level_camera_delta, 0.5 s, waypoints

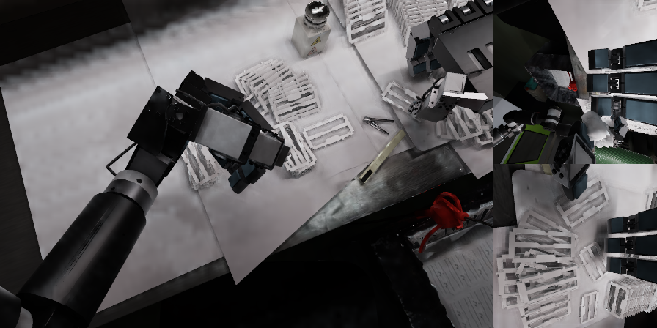R 318 502 289, 16 99 -6, -37 1 -93, 64, tips -113 -58 135, -124 -130 136, -98 -148 137, -74 -168 129. L 39 354 123, 89 28 -37, -11 90 42, 16, tips -108 70 128, -95 95 123, -68 108 121, -45 126 114. Camera 547, 0 96 29, 100 0 0

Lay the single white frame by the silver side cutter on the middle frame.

R496498499501499500499t500500500i500500500m501501500r500500500 L415589569516487553499t500499500i500500500m500500500r499501500
